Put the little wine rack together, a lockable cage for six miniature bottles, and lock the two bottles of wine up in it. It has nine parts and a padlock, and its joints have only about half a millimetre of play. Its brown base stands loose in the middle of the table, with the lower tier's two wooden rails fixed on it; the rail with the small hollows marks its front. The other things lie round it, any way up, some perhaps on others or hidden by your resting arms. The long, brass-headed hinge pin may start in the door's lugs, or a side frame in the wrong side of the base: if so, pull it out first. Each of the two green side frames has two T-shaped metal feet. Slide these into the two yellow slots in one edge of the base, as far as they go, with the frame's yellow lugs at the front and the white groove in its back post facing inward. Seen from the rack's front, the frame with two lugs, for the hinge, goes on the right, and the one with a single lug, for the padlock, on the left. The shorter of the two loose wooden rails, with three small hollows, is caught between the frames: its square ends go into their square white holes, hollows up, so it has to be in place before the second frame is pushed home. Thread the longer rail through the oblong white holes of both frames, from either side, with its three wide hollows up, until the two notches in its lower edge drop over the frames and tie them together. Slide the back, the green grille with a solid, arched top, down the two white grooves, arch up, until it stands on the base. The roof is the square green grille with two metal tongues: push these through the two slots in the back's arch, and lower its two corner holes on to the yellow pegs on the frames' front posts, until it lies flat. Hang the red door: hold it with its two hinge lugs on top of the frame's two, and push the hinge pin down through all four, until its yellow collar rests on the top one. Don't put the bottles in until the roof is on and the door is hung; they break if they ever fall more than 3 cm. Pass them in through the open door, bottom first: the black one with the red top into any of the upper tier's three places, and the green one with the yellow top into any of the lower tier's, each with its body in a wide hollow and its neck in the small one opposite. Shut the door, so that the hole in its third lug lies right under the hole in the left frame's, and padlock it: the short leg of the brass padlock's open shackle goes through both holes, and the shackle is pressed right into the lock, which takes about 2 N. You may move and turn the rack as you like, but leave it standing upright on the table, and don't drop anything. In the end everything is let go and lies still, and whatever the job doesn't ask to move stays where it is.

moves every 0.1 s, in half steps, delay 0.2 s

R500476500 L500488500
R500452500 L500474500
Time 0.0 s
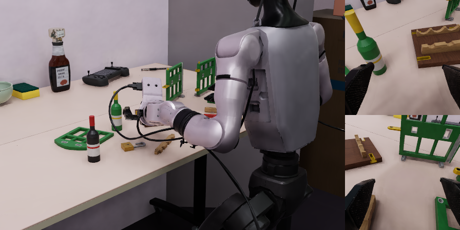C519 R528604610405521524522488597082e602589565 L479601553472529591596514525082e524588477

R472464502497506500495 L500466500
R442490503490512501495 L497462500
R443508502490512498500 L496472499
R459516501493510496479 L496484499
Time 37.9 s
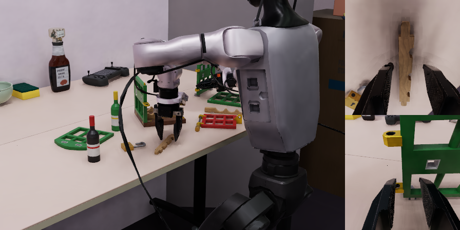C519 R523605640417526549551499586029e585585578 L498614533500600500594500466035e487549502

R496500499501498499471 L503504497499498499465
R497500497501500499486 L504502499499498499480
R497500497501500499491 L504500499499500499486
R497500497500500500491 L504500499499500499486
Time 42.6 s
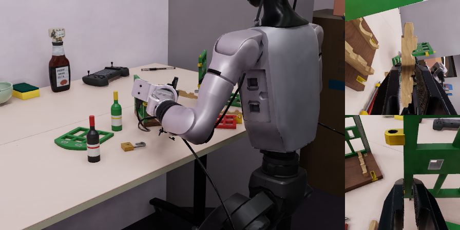C519 R522594609405527515516498599010e598587572 L499589571504508600520402507015e513586484

R497496416499470501491 L492504494506476492490
R497496416500470503491 L494502494507476490490
R497500414500468503491 L494502494507474490490
R500504417500470503491 L496502493507476490490e562516515
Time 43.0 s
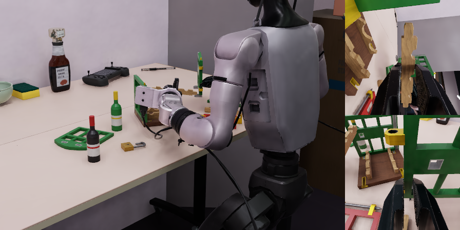C519 R521594595404527498498498600010e601587570 L497590571490503599509401504015e524591486

R497508425500472503491 L499504499506480494490e555514522
R497512436501476501491 L497506500503486497490
R497514448500482500491 L499508501500490500490
R499514456500486500491 L500506503501492499490
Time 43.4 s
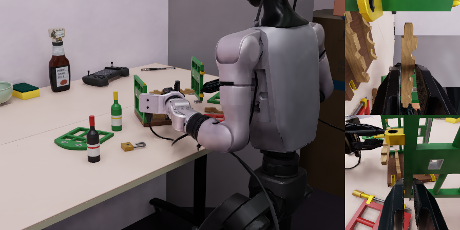C519 R521595582405525481481499598010e603587568 L496591571476501597502400502015e532593489

R499510467499490501491 L503504503501494499490
R495512480499494501491 L504504507
R492516489 L504506510e511502517
R492520494 L505506514e508504520
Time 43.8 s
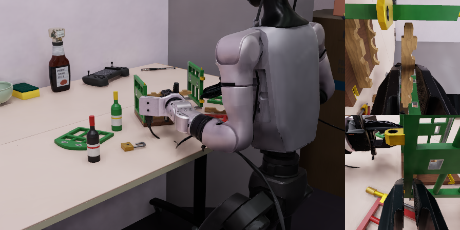C519 R520596576406525475474499597010e603588567 L494593571471501596500400501015e534594491

R492518497 L504506513
R492516497 L503506511
R492516497 L504504513
R493514496 L507502510
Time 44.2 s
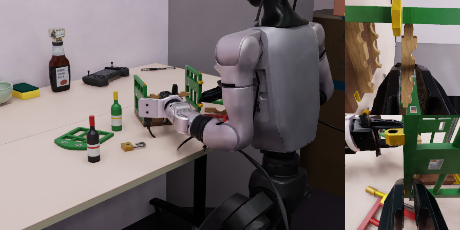C519 R519600575407525475474499596010e602588566 L493595573471501596500400501015e534594493

R496508499 L508500506
R499504499 L510496504
L510494504
L510494504
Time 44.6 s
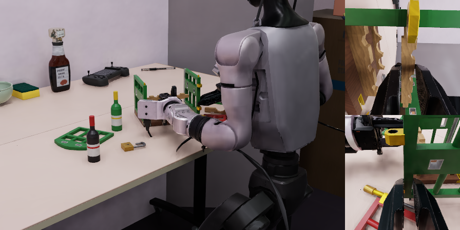C519 R519601575407526475474499596010e602589566 L493596574471502596500400502015e533594494

L510494504
L508492503
L507494502
L504496501
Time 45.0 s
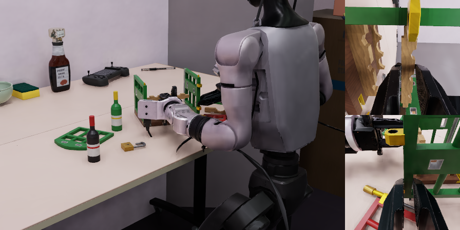C519 R518601575407525474473499596010e602589566 L493596574472501596501400501015e533594494

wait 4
L499502499
L496502499
L493502498
L489502497
L487502496
L483500494
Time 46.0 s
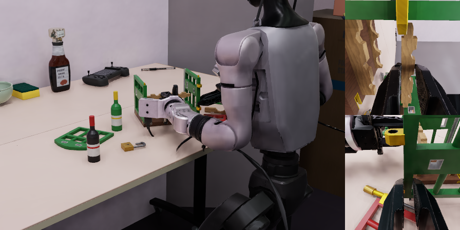C519 R518601575407525474473499596010e602589566 L493595574472501596501400501015e533594494

L483498494
L480498494e496500510
L485498495e500500511
L487500496
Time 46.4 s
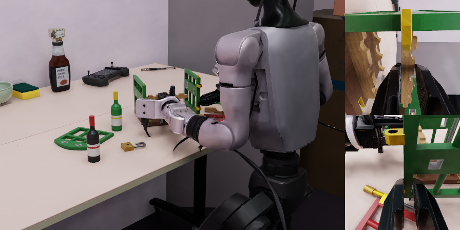C519 R518601575407525474473499596010e602589566 L492596573473501596502400502016e532594494

L492500497
L493500498
L494500500
L494500500
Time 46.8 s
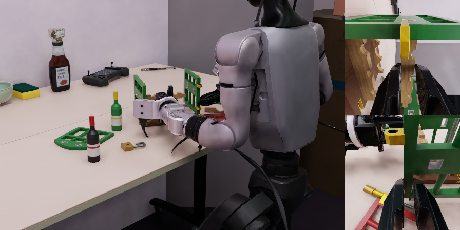C519 R518601575407525474473499596010e602589566 L490595573472501596501400501016e532594495

hold
hold
hold
hold
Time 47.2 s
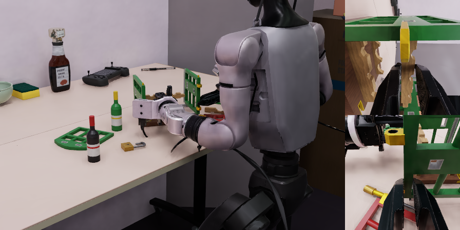C519 R518601575407525474473499596010e602589566 L490595573472501596501400501016e532594495

L501500499
hold
L497498497
L492498497
L492498497
L496500499
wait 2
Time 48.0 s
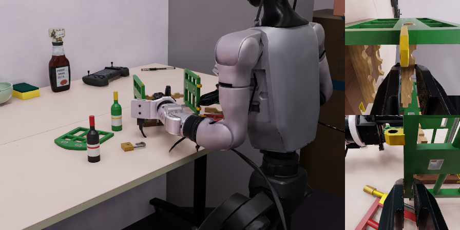C519 R518601575407525474473499596010e601589565 L489595573472501596501400501016e531594495

hold
R492504497 L500502497
R485510495 L500506497499502499490
R479514495503502500491 L500506497
R479514495 L501506499
R485510495 L500506500
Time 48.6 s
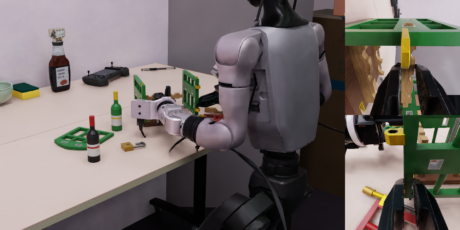C519 R516603574407525475474500597010e600589565 L489595572473500596501400501016e531594495

R492504497 L499506499
L500506497e507502507
R492496500 L500506497e508502509
R487496498 L497506497
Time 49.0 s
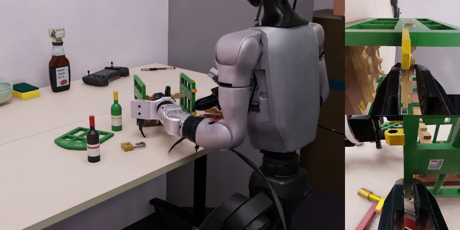C519 R515605574407526476475499597010e598590565 L489595572473500596501400500016e531594495

R483498497 L500506500
R483500494 L500504500
R486500494 L500504500
R492500497 L501504501
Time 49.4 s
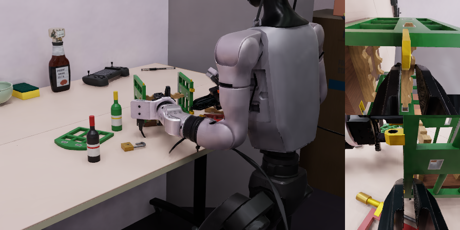C519 R513604573406525476475498597010e597590565 L489595572473500596501400500016e531594496

R496498499
hold
hold
hold
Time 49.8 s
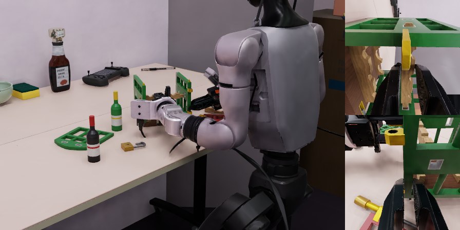C519 R512604573406525476475498597010e596591565 L489595572473500596501400500016e531594496

R500498500500498500491 L501502499
R501500499 L503500500501498499490
R496498499
R492498497
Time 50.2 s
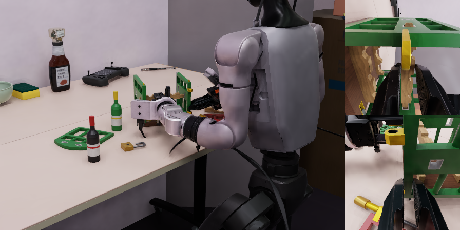C519 R512604573406525476475498597010e596591565 L489595573472500596501400500016e532594496

R492500497
R489498494500498503491
R486498494
R483498494
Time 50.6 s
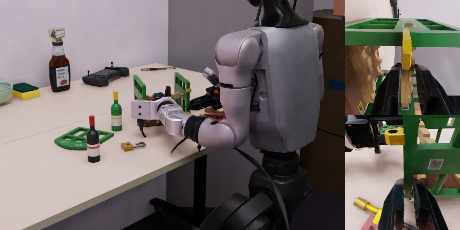C519 R510604572407526475474498597010e595591566 L489595573472500596500400500016e532594496

R483498494
R489498497
R494500497
hold
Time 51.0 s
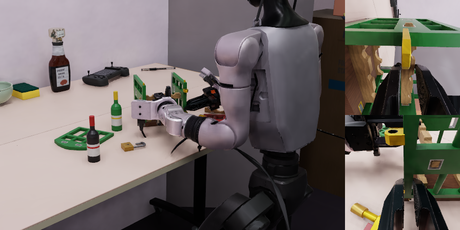C519 R508604572407525475474498596010e593591566 L489595572472500596500400500016e532594496

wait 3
R500498500500500500514 L500498500501500501514
R500500500500500500510 L500496500503500500510
R500500500500500500506 L500496500503500500507
L499488501
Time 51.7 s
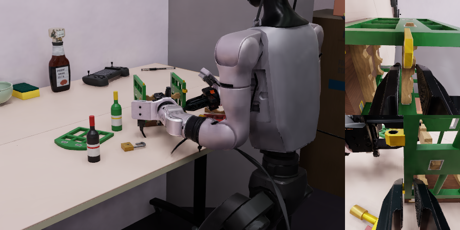C519 R508604571407525475473498596019e593591566 L489597572471501596500400501026e532594496

L499488501
L497488503
L497488503
L500490503
L500490503
L499490501
L499494501
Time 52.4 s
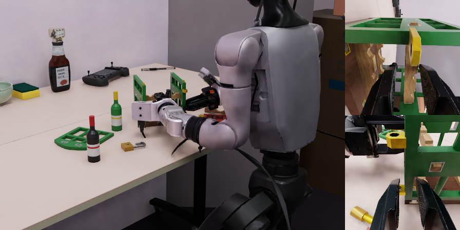C519 R508604571406525475473498596019e593591566 L489596572471501596500400501026e532594496

L499496501
hold
hold
hold
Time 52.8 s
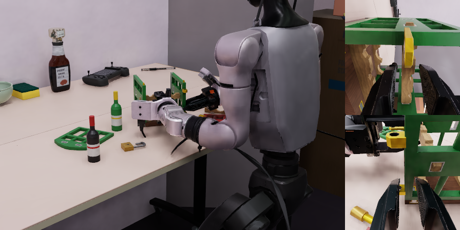C519 R508604571406525475473498596019e593591566 L489595572472499596500400500026e533594495

hold
R524494507 L506500480
R546486514 L512500461
R555480517499506501500 L510496468
R551476512494510503500 L504490487
R559478515492518500500 L500494497
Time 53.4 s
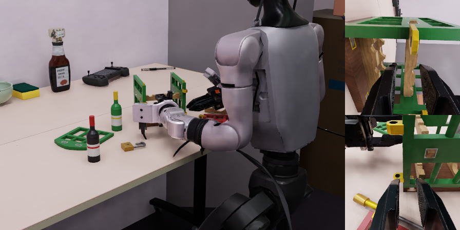C519 R514604574407527477475498597019e599590565 L491596568472500596500400500026e534594493

R569480520492522497500
R568480521493522498500
R566482522496522499500 Le508502511
R570484524499524496500 Le508502511
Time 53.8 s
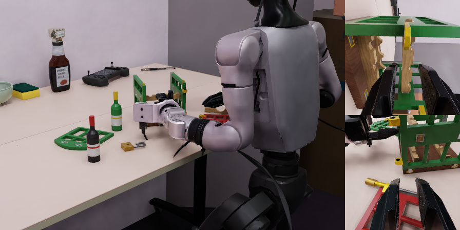C519 R527602576405529486487503599019e609587559 L491595568472499596500400499026e535594493

R576486524499524493500
R551486518500516497500
R551488518501516496509
R562494518502518493509
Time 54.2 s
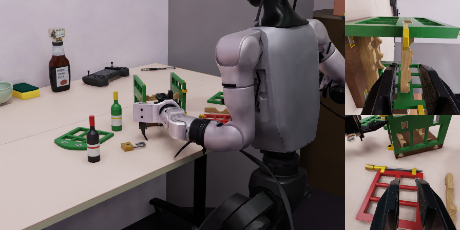C519 R539601580406534499501505600019e618581552 L491595567472499596500400499026e535594493

R577498520502520490505
R552494516503514494500
R552500516504512496500
R562508518506512492500
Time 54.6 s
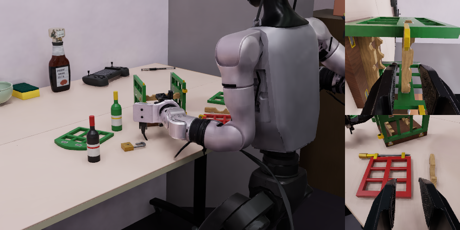C519 R550601583408539509511503599027e623576546 L491595567472499596500400499026e535594494

R573518521504516487500
R556514518504512490500
R545518515503510492500
R539522512503506492500
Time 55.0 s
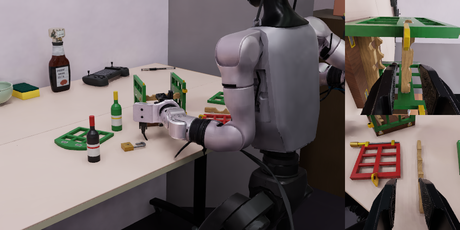C519 R560603585411543516518500598027e626572542 L491595567472499596500400499026e535594494

R538526508503506492500
R534524506503506492500
R530520505502506493500
R525518503502504493500
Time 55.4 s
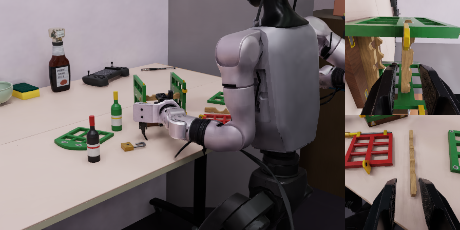C519 R565606587413545520521498598027e626571540 L491595567472499596500400499026e535594494

R524516505500504494500
R523516503500504494500
R524514502500504494500
R521512502500504494500
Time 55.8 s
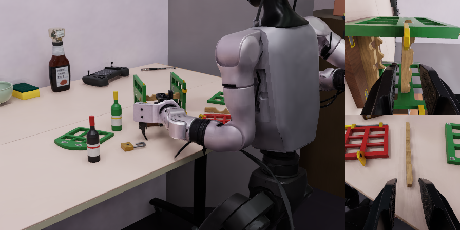C519 R567608588414547521523497597027e626571539 L491595567472499596500400499026e535594494

R518510502
R514508500
R511506500
R510504499
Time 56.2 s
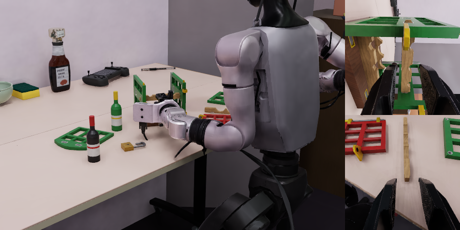C519 R569609588415548522523496597027e626571539 L491595567472499596500400499026e535594494

R510504499
R510504499
R508502500
R506502500
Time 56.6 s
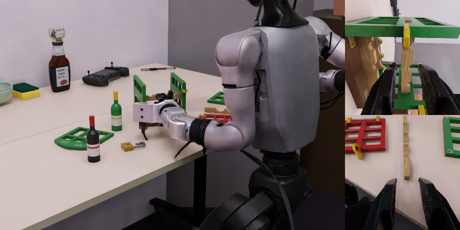C519 R569610588415548523524496597027e626571538 L491595567472499596500400499026e535594494

hold
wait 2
R490508501
R480514502
R477516502
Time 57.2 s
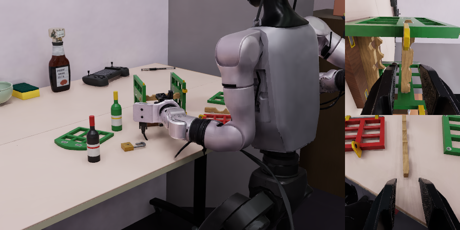C519 R570610588416549523524496597027e626571539 L491595567472499596500400499026e535594494

R480516500
R483514500
R484512501
R484510501
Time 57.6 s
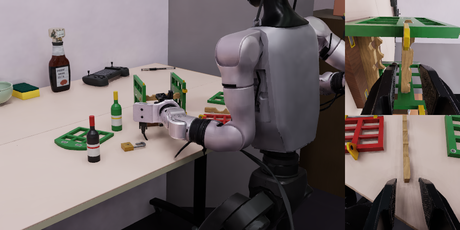C519 R566612589416549523524496597027e624573540 L491595567472499596500400499026e535594494

R484510501
R484510501
R489508500
R493504498
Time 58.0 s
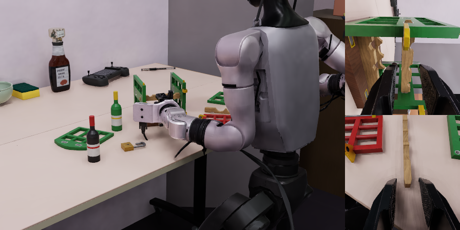C519 R564614589416549523524496597027e624575541 L491595567472499596500400499026e535594494

R496502499499498499473
R494500500500498500473
R494500500500498500487
R494498500500498500493
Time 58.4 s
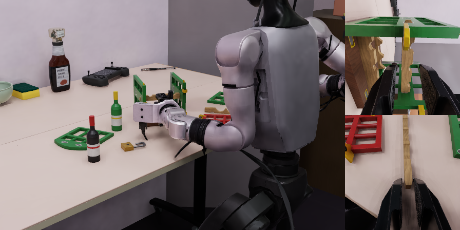C519 R564614589416549523524496597008e623575541 L491595567472499596500400499026e535594494

R496500499500498500493
R497498500500498500493
hold
hold
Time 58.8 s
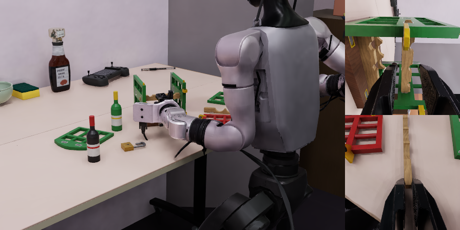C519 R563614589416549522523496597008e623575542 L491595567472499596500400499026e535594494

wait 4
R499480501 L501494499490500513500
R496460504500498500493 L504490496481500527500
R488458511499490501493 L506486494474500536500
R483468519497486503493 L507488496472502541500
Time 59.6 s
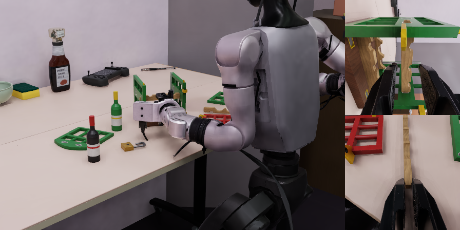C519 R563612590416550521522495597008e624575544 L491594567472502596507400504026e535594493

R473468532496476501493 L507486496474502542500
R465464542494468500493 L507488496475500541500
R462460547496464499493 L507488496477500539500
R462462547493464498493 L507488496477498539500
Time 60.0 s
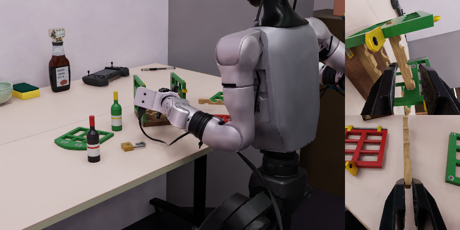C519 R557605595414550508505494600008e623574554 L492592566471510595531407519026e535594491

R478476532493480498493 L504492496484498527500
R478478532492478500493 L504492496485500528500
R470470538492470500493 L503490494484500532500
R475472535497478500493 L503494497487500527500
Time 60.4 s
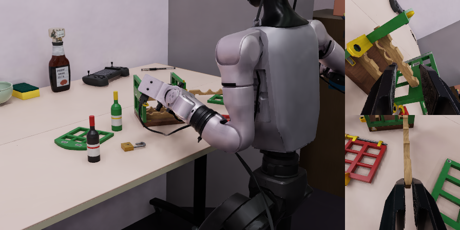C519 R551599601415551490486497599008e618573571 L493590566469514594548417528026e534593490

R477498514494490500493 L503492497487498529500
R466510502496494501493 L503492494484498535500
R470502507 L502486493484500544500
R489504505 L502486493484500544500
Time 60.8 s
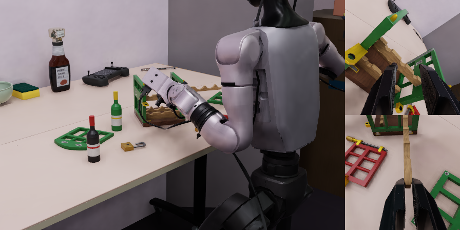C519 R545596605416550478474499597008e613572579 L494588565466516593563431535026e533593488

R498500507 L502486493485500545500
R498496507 L503484494485500545500
R500496508 L500484494486500546500
R498494510 L500484494486500546500
